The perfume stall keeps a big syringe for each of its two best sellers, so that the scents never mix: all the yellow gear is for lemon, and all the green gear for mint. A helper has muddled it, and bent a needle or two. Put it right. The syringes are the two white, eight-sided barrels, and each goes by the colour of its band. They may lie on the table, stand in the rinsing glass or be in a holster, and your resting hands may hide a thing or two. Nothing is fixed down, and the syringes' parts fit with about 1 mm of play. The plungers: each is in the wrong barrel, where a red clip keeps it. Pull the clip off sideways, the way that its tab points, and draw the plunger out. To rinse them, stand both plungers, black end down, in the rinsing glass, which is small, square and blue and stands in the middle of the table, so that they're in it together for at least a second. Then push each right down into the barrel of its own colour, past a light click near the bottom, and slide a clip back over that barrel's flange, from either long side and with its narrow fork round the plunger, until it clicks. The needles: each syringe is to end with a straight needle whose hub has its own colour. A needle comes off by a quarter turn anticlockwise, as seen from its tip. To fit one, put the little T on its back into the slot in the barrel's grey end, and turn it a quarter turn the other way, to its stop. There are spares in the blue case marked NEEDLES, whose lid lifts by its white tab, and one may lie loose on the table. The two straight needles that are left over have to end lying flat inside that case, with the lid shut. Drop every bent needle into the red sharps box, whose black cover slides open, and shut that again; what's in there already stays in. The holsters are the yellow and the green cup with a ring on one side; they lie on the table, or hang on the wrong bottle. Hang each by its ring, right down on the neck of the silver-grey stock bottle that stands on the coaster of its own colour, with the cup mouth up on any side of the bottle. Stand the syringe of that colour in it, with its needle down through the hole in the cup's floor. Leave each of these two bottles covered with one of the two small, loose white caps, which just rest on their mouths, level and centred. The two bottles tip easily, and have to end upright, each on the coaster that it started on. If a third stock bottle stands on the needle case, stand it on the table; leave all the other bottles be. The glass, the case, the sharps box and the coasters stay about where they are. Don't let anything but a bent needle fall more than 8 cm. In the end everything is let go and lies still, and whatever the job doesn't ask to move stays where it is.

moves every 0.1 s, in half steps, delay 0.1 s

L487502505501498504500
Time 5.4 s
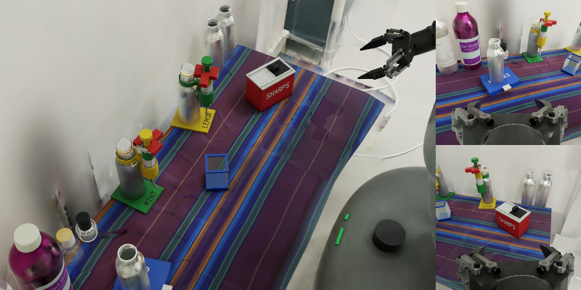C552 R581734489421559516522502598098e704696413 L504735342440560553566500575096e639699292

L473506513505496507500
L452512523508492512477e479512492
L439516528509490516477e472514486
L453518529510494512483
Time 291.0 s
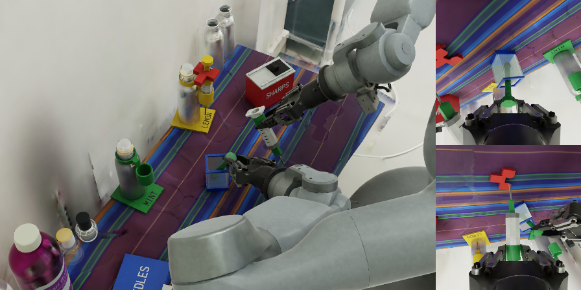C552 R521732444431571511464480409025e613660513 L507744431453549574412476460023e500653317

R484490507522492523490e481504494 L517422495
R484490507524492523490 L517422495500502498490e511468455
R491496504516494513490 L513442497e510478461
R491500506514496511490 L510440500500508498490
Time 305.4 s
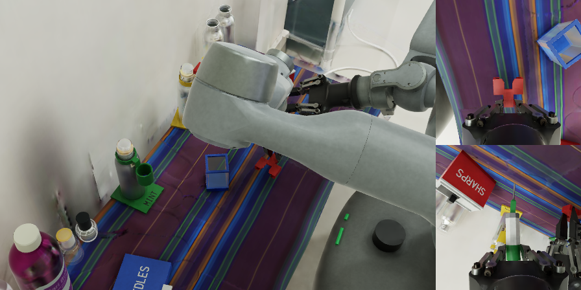C552 R531737463416545529487536408025e644675512 L532761444517597518418504557017e504630364

L440418563511482486490
L442418566511480486490
L443416568513480488490
L455416569511480486490
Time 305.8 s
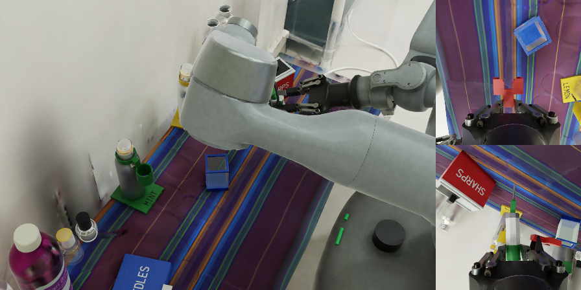C552 R531737463416545529487536408025e644675512 L522745456523593527412509547017e504626360

L463414570511480486490
L483416572511480486490
L502418570511480484490
L530444551511484486490
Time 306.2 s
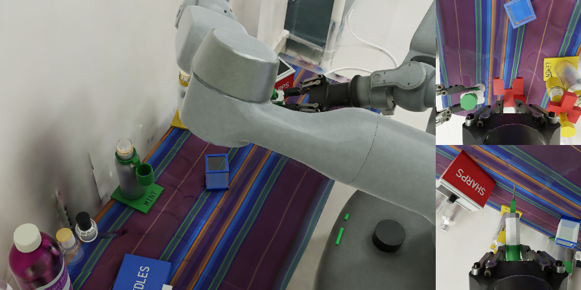C552 R531737463416545529487536408025e644675512 L517729469529589537407516534017e504624360

L542468533510486490490
L552484515506490489490e501490494
L537490508504494493490e505482503
L526496503502496498490
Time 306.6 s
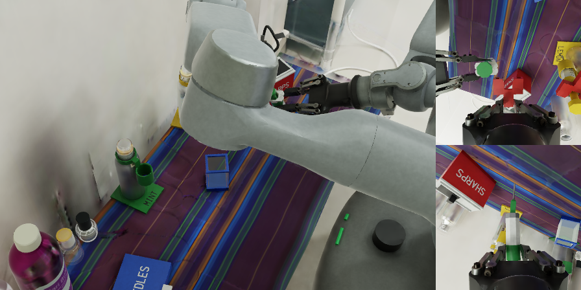C552 R531737463416545529487536408025e644675512 L524723476531584545406521526017e504624359

L528500502503496496490
L530498502503498495490
L522498502e502490500
L518498502503498496490e505486503
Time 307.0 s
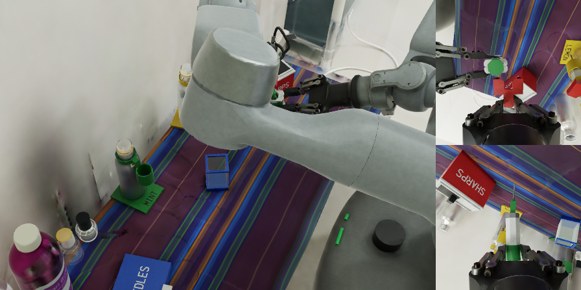C552 R531737463416545529487536408025e644675512 L529723476532583547406523524017e504623359

L514500501
L515500499500498498490
L516498501
L516498501502498498490
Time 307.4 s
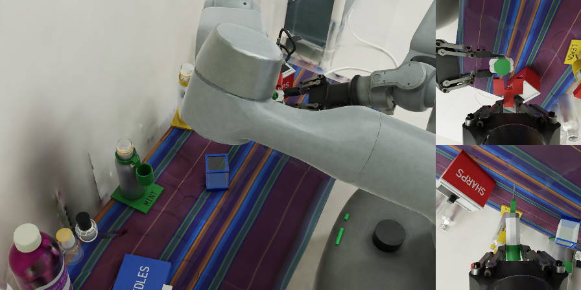C552 R531737463416545529487536408025e644675512 L531724476532582548406524523017e504622359

L512498502
L508496500
L504496501
L502496502
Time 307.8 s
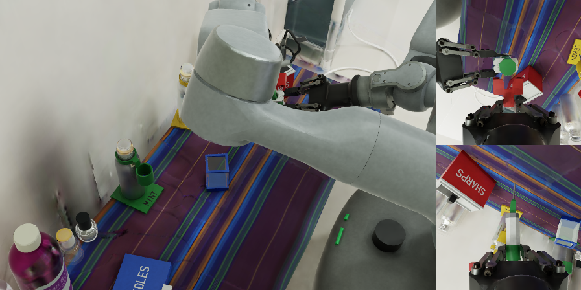C552 R531737463416545529487536408025e644675512 L533724476532582548405524522017e504622359

L502496502
L502496502
L502496502
L502496502
L502496502
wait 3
L500500498
hold
L501504496
L501506494
L502508490
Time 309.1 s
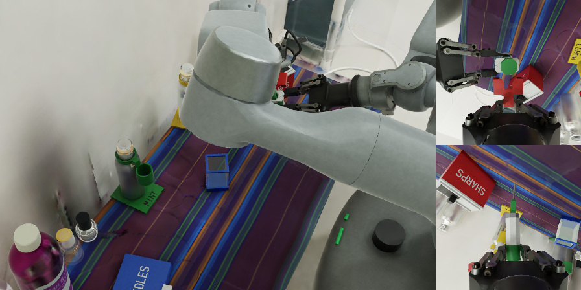C552 R531737463416545529487536408025e644675512 L533724476532581549406524522017e504622358

L502510488498500498490
L502508492
L500508492e504490501
L498506489e502488498
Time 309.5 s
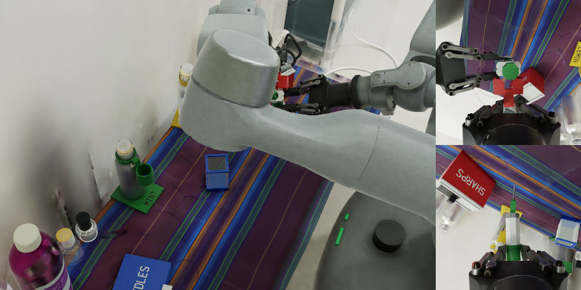C552 R531737463416545529487536408025e644675512 L534725475533581549406525522017e504622357

L498506487
L500506490
L498506489
L500504492
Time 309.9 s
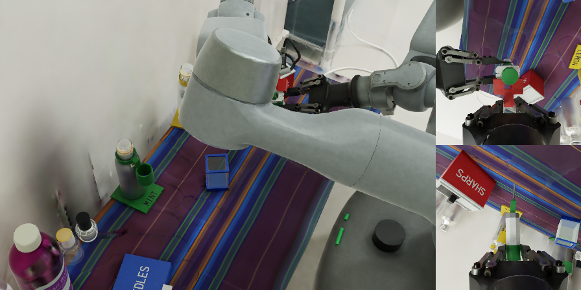C552 R531737463416545529487536408025e644675512 L533725473533581549406525522017e504621357

L501504494
hold
hold
hold
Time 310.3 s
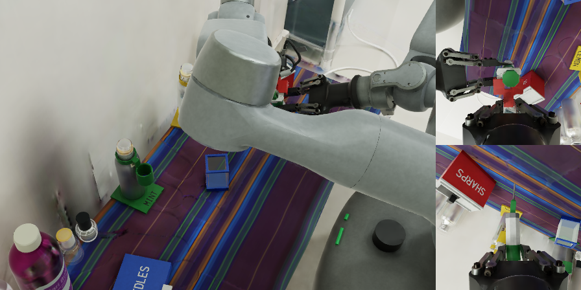C552 R531737463416545529487536408025e644675512 L533726472533581548406525522017e504621356

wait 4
L499500496
L499502494
L498504489
L500504488
L498504487
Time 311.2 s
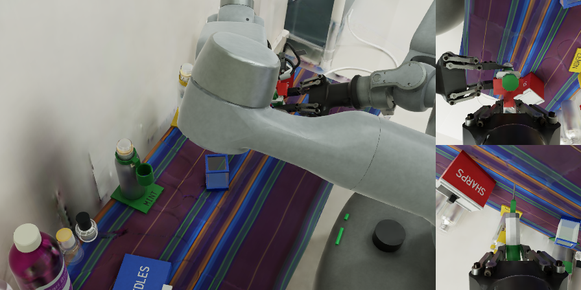C552 R531737463416545529487536408025e644675512 L533726471533581549406525522017e503621355

L500502492
L500504490
L500504488
L500504488
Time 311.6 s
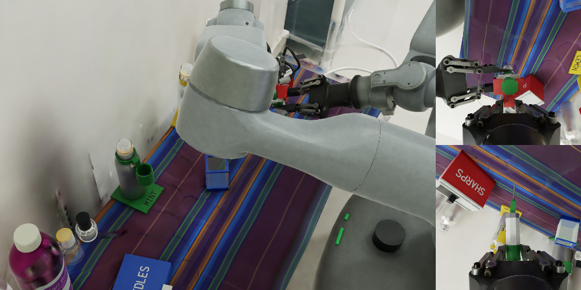C552 R531737463415545529487536407025e644675512 L533727469533581549406525522017e503621354

L499502494
L500502498
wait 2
L500502498500502500514
L500502498500502500512
